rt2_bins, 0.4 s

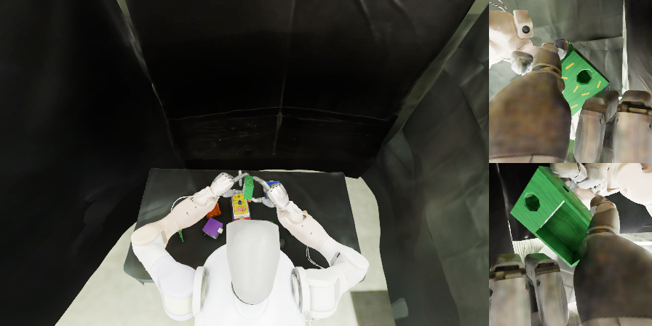R 463 -32 274, 48 86 -18, -56 14 -81, 93, tips -62 -44 199, -61 -157 198, -22 -78 97, -3 -80 91, 16 -85 80. L 508 15 248, 35 -85 -39, 56 -14 82, 65, tips -52 61 198, -52 141 199, -25 78 97, -3 80 93, 15 86 83. Camera -113 10 1352, 56 0 -83, 0 -100 -1

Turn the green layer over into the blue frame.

0 130 132 126 128 128 128 0 128 128 128 128 128 128 128 128 128 128 128 128 128 128 128 128 128 128 128 128 128 200 128 128 128 128 128 128 128 128 128 128 128 128 128 128 128
